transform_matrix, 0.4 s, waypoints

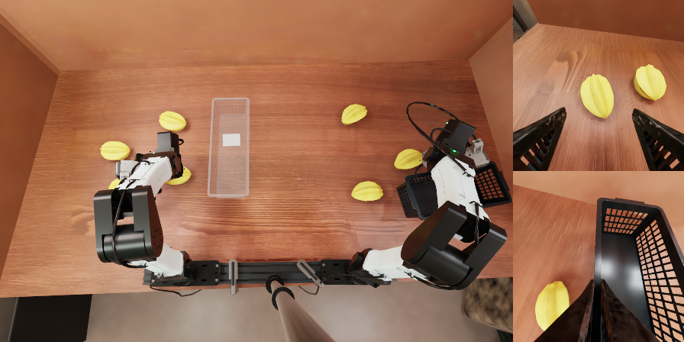R 280 -522 116, 8 -65 -76, -98 -19 6, 10. L 272 416 79, -2 83 -56, 100 6 6, 92. Camera 30 25 896, 31 1 -95, -1 -100 -2
right matrix: 0.185 -0.980 0.077 0.280 -0.737 -0.190 -0.648 -0.522 0.650 0.064 -0.757 0.116; gripper: 0.010
left matrix: -0.085 0.996 -0.021 0.272 0.555 0.065 0.829 0.416 0.827 0.059 -0.559 0.079; gripper: 0.092

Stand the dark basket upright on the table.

right matrix: 0.174 -0.984 -0.028 0.266 -0.706 -0.105 -0.701 -0.532 0.687 0.142 -0.713 0.105; gripper: 0.003
left matrix: -0.087 0.996 -0.020 0.272 0.555 0.065 0.829 0.416 0.827 0.061 -0.558 0.079
